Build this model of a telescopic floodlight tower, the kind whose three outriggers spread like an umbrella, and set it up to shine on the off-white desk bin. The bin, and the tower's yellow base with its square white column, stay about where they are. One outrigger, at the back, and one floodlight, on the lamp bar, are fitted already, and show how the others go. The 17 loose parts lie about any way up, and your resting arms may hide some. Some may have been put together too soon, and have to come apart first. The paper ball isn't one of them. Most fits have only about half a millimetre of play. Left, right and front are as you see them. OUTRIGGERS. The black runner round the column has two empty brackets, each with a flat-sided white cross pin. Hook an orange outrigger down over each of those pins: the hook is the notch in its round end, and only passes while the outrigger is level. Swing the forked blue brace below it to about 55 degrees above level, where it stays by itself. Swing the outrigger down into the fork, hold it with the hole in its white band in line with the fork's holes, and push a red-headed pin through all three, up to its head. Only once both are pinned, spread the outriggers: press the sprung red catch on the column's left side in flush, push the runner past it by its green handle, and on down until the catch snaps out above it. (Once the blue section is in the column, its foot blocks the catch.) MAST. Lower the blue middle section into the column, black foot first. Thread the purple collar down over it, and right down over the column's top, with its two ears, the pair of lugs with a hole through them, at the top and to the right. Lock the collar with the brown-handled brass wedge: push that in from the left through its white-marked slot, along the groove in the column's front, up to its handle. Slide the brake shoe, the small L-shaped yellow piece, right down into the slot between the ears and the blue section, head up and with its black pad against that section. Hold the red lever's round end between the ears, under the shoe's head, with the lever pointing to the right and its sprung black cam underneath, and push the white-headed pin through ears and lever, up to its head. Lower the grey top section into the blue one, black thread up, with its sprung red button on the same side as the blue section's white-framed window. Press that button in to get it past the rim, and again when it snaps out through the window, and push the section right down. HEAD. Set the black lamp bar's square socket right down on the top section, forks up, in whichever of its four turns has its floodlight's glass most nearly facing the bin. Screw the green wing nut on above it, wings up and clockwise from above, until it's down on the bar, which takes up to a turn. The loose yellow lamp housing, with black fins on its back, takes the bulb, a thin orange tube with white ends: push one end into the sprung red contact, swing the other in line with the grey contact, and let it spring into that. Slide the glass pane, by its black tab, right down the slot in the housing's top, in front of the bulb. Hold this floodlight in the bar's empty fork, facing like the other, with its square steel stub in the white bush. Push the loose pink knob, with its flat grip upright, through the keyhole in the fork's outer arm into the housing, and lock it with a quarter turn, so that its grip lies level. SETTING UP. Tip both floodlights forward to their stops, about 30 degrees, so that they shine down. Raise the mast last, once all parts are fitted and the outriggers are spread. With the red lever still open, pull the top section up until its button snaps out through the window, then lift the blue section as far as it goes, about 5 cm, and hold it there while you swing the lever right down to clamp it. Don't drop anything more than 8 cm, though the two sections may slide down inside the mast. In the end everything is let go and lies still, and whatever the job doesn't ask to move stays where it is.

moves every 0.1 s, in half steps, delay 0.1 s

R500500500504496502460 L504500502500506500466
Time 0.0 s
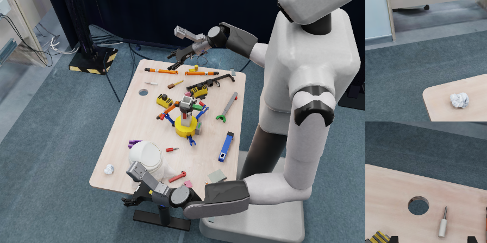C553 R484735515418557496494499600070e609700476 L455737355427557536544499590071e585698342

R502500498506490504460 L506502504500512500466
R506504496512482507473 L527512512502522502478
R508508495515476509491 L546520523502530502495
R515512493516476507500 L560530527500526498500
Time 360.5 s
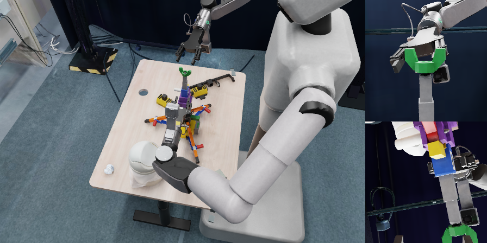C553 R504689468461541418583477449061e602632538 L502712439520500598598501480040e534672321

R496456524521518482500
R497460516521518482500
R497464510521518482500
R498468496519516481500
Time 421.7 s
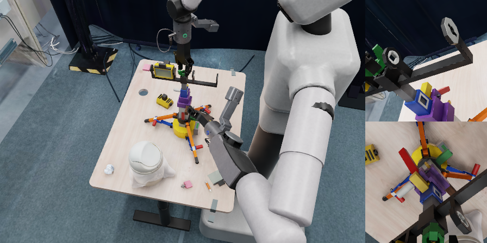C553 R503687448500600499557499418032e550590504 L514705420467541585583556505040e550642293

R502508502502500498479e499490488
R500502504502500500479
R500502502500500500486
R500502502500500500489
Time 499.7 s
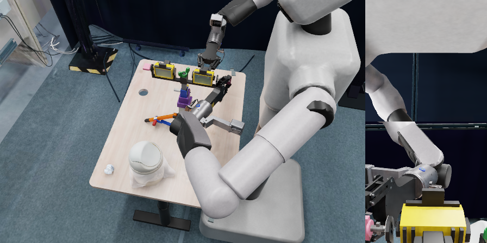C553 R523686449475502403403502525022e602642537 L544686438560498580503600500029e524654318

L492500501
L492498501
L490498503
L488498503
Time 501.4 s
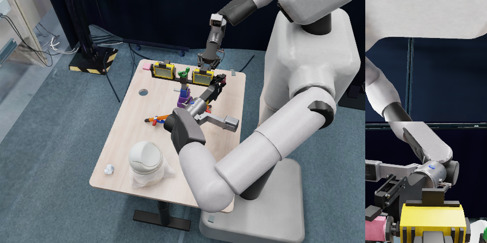C553 R523686450475502403403501525022e602642537 L540686440560509580501599488029e520648320

L500498498463500513490
L500498498465502513490
L500498498465502513490
L500500500463502513490
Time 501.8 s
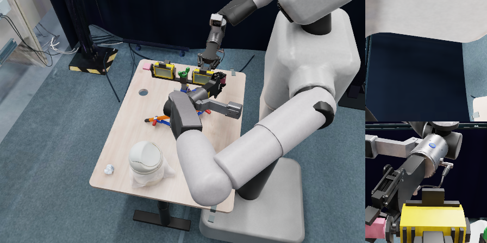C553 R523686450475502403403501525022e602642537 L540686440558534574494592462030e517635320

L500500500463502513490
L500500500463502513490
L500500498463504515490
L500500498463504515490
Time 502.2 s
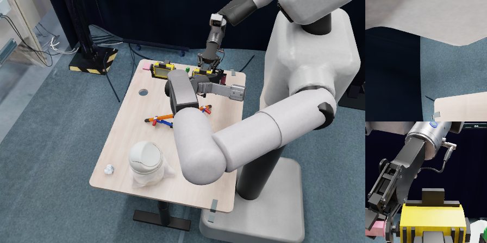C553 R523686450475502403403501525022e602642537 L540687440555557561487578438030e513622326

L498500500463502513490
L500500500463502513490e490446553
L500500500463504513490e492452558
L500498502463504511490
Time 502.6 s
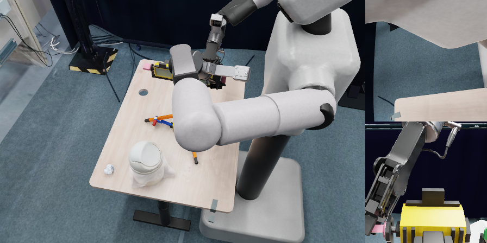C553 R523686450475502403403502525022e602642537 L540687439551576541482556419030e511609338

L498500502463502511490
L498500502463502513490
L498500502463504513490
L498500502463504511490
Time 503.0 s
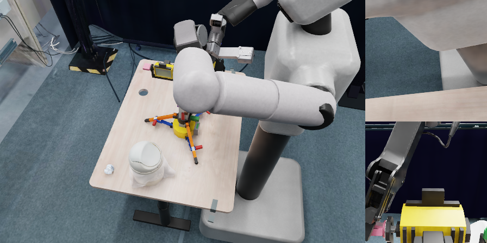C553 R523686450475502403403502525022e602642537 L540687439545588518477530407030e512599353

L498500502463502511490
L498500502465502511490
L498500502465502511490
L498500504479502509490
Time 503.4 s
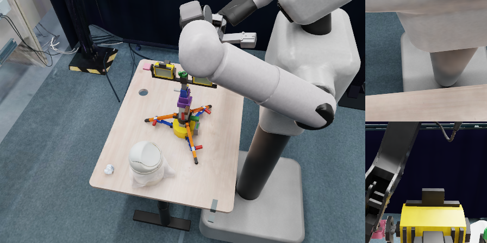C553 R523686449475502403403502525022e602642537 L540687439539592493475503403030e514594367

L498502504494502504490
hold
hold
hold
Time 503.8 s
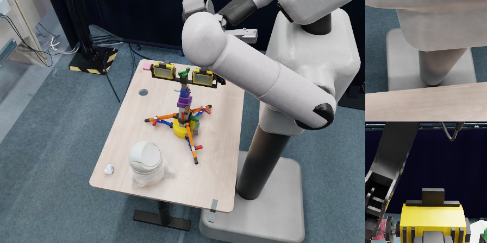C553 R523686450475502403403502525022e602642537 L540687439537592490475499403030e515593372

hold
L500500502500500500514
L500500502500500500511
L500500500500500500508
hold
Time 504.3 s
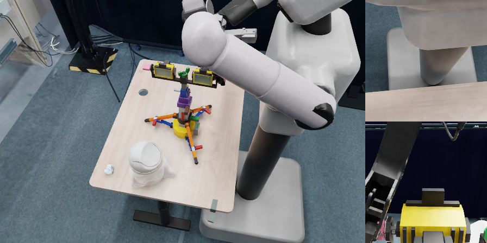C553 R523686450475502403403502525022e602642537 L539687439537592490475499403040e515593372

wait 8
L494482502
L488466505
L478448502504496498500
L472442494504494498500e518462477
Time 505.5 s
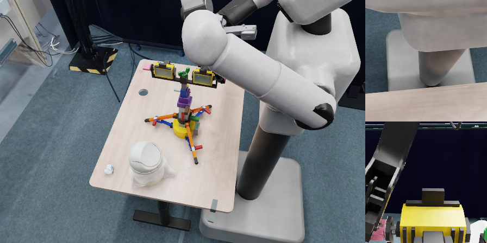C553 R523686450475502403403502525022e602642537 L538681439539592490475500403040e516591369

L472450470506486494494e518460447
L472462448507478490494
L479474452507480490500
L479484456507478488500e515482437
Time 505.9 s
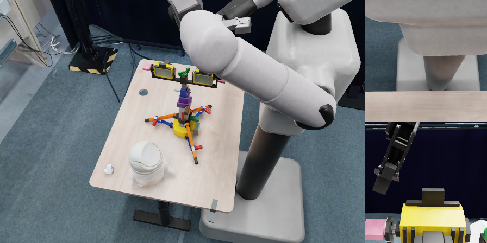C553 R523686450475502403403502525022e602642537 L534674433544590498486505401035e518587359

L477486454509472483500e517484431
L465498451509468485500
L465508461511468483500
L468520472511470481500
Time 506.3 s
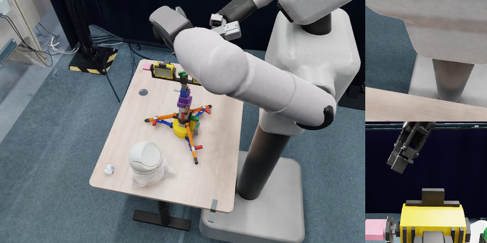C553 R523686450475502403403502525022e602642537 L528672423553583516509513401034e519588344

L468528478509470481500
L465538485509470481500
L462544493511468481500
L464552499509468481500
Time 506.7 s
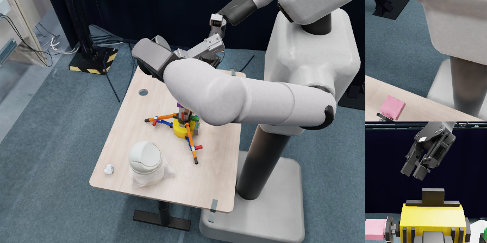C553 R523686450475502403403502525022e602642537 L521679421559573534532518407034e517597334

L464556503509468481500e483578463
L463560507509470481500e483590465
L463562513511468481500
L479538509507482488500
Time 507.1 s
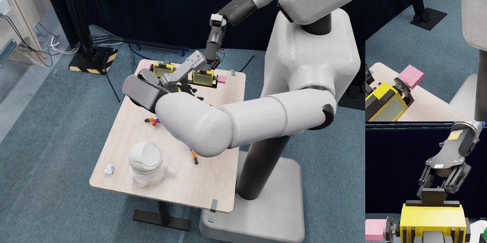C553 R523686450475502403403502525022e602642537 L514690423558562552554519418034e514610329

L481540509507482488500
L471552518509474485500e495568488
L479544507505482488500e497560486
L481540513507480488500
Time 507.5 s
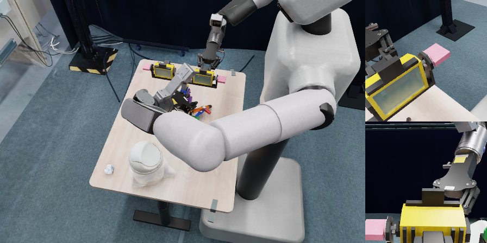C553 R523686450475502403403502525022e602642537 L510699424556555562566517427034e513621327

L472548522509474485500
L473564518509470481500
L477560518509472483500e502568500
L487538511505484488500e504548498
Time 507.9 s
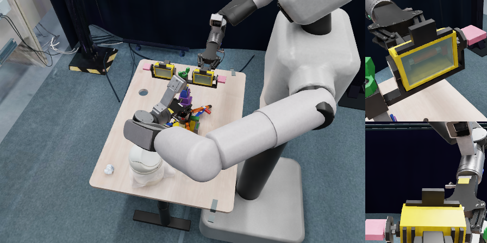C553 R523686450475502403403502525022e602642537 L505709429547544576580514442034e513631327

L487528511505484488500
L483526513507480488500
L489530511505482488500
L493518508502490494500
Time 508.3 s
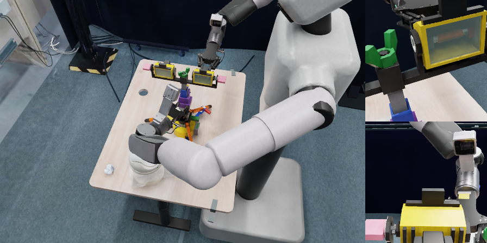C553 R523686450475502403403502525022e602642537 L502715431541538583588509453034e513639327

L493512508504490494500
L491512507507486492500
L494516506505486492500
L494514506505486492500
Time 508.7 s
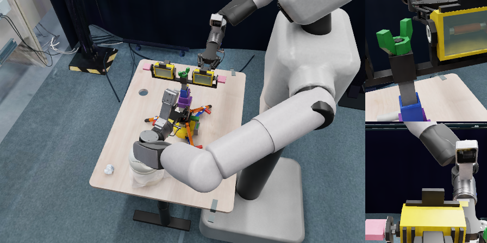C553 R523686450475502403403502525022e602642537 L501717432536533587592506460034e514642327

L494508504504490494500
L494510502505484490500
L490510505509474487500
L500510502507484488500
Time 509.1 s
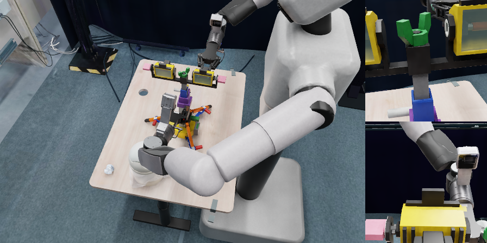C553 R523686450475502403403502525022e602642537 L499719433528528592596502471034e515645326

L504504500502496494500
hold
Le504506494
Le504506494
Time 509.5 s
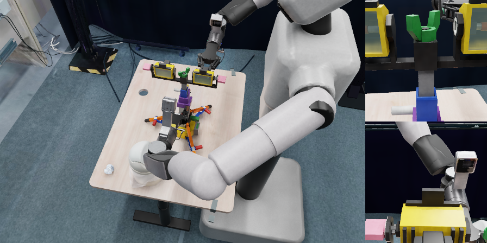C553 R523686450475502403403502525022e602642537 L500719434525525594597499475034e517647325

hold
hold
hold
R500500502508502497490
R498498504516502495490
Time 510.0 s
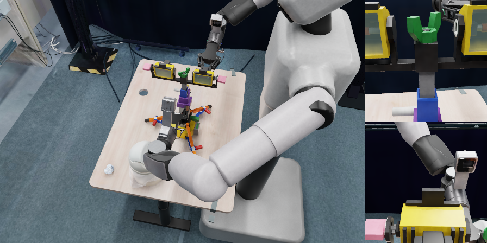C553 R523686449475503403403502525022e603641537 L500719434525525594597499475034e517648324

R500494504525500494490
R500494504527500494490
R498494504529500494490
R498492502529500494490
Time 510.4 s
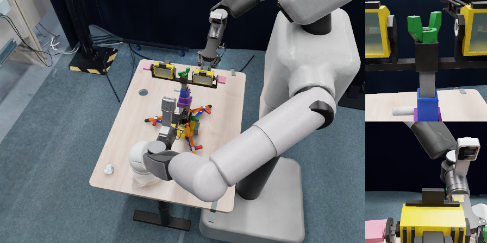C553 R523685449476522406403502525022e606635538 L500719434525525594597499475034e517648324

R498492502531500494490
R498492502531500494490
R498494502527500494490
R498494502524500496490
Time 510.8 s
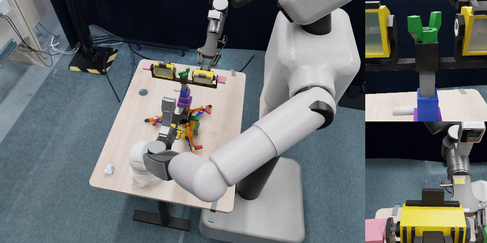C553 R523684449478542412403503526022e608631538 L500719434525525594597499475034e517648324

R498494502522500498490
R498494500518500497490
R498496500514500497490
R498496500512498497490
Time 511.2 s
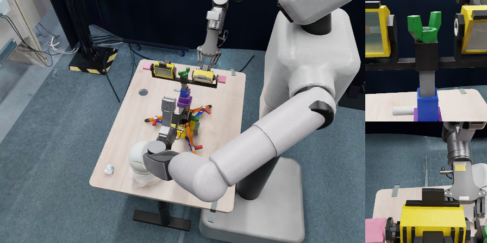C553 R523683449479554418404502526022e607631538 L500719434525525594597499475034e517648324

R498498502508498499490
hold
hold
hold
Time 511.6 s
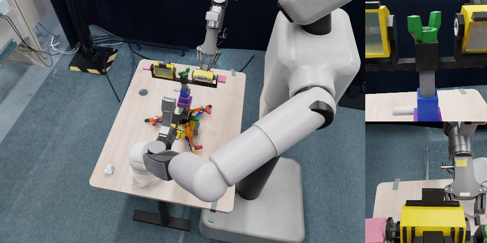C553 R523683449480556420403502525022e606631538 L500719434525525594597499475034e517648324

R498498502504500500490
R498498500506500500490
R498498500508500499490
R498498500508500499490
hold
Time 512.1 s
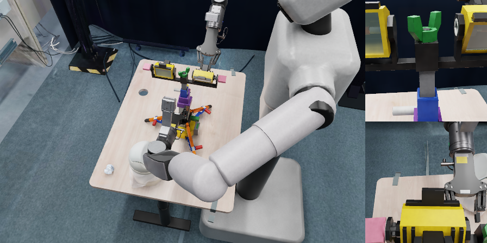C553 R523683448481560423403502525022e606632538 L500719434525525594597499475034e517648324

hold
hold
hold
R498498500500500502514
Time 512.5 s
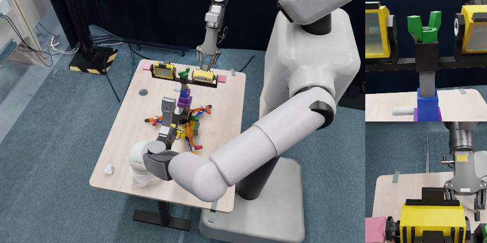C553 R523683448481561423403502525022e605632538 L500719434525525594597499475034e517648324

R498498500500500502511
R500500500500500500507
R504502500
R504502498
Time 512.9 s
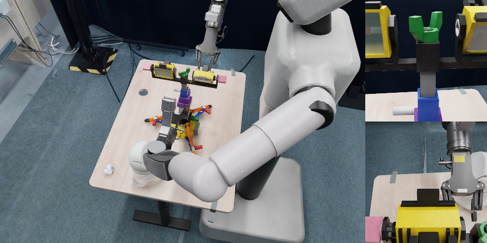C553 R522682449480561423403501526031e606632538 L500719434525525594597499475034e517648324

R504502498
R504502498
R504502498
R504502498
R504502498
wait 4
R505492512
R508482525
R505472538498500500500
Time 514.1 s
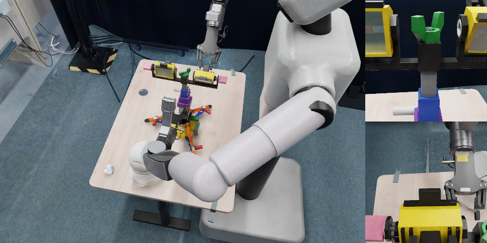C553 R524681450482561423403503525031e607631538 L500719434525525594597499475034e517648324

R501468546
R469484546492502505506
R441500538483502507506
R448510526486502503505
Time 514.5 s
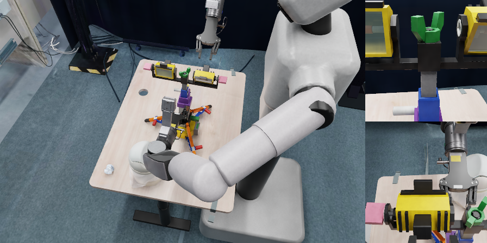C553 R519677458480555419403502525036e608630538 L500719434525525594597499475034e517648324

R448512524490500503500
R440512528488500503500
R440512526490502503500
R440512526490500503500
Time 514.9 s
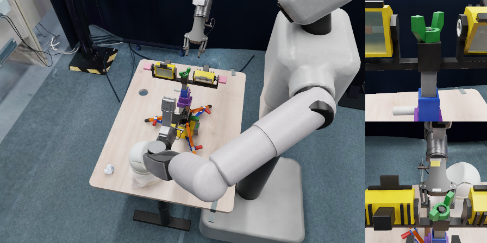C553 R509680464479548415403502525037e600637538 L500719434525525594597499475034e517648324

R442510526490500503500
R444510524490502503500
R463506515494500504500
R471506514494500504500
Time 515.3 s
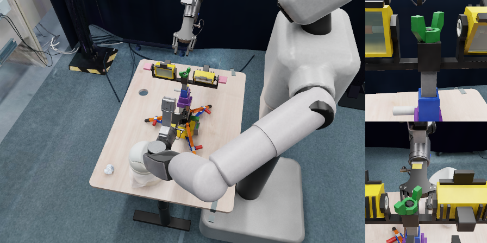C553 R500681468479543412403502524037e593643537 L500719434525525594597499475034e517648324

R471504512492500503500
R473504512492500501500
R477502508494500502500
R481502507494500502500
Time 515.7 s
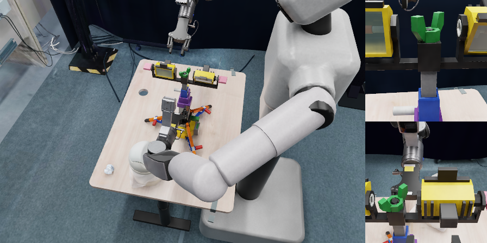C553 R495682470479538410403502524037e588647535 L500719434525525594597499475034e517648324

R484502505
R483502507496500502500
R483500507496500504500
R483502507496502502500
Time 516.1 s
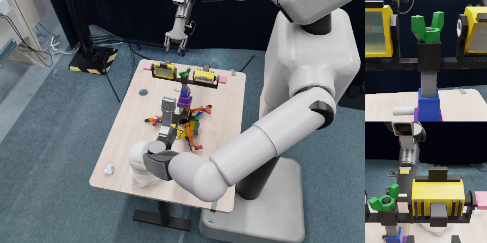C553 R492683471479535409403502523037e586649534 L500719434525525594597499475034e517648324

R490500503
R496498502
hold
hold
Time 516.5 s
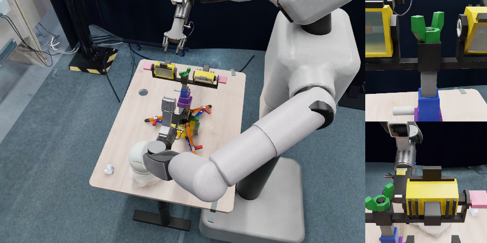C553 R491683472478533408403502524037e584650534 L500719434525525594597499475034e517648324

R493504483
R490510467500498502500
R493514457
R495512464
R496510472
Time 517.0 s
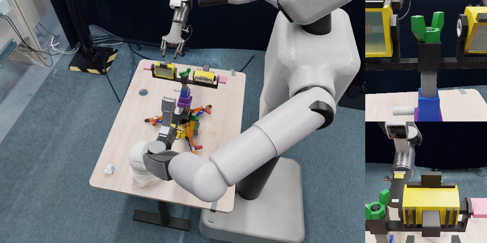C553 R489684466478533408403501524037e583651533 L500719434525525594597499475034e517648324

R498510478
R497510480
R497508482
R499506488
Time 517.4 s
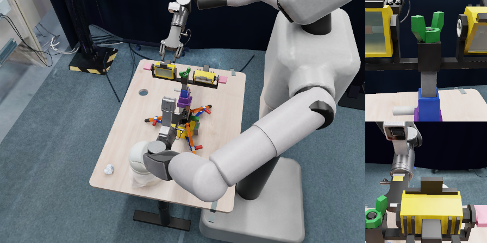C553 R488686462478533408403501523037e581652532 L500719434525525594597499475034e517648324

R501506490e496490502
R499506488e494490502
R497504488
R497502490
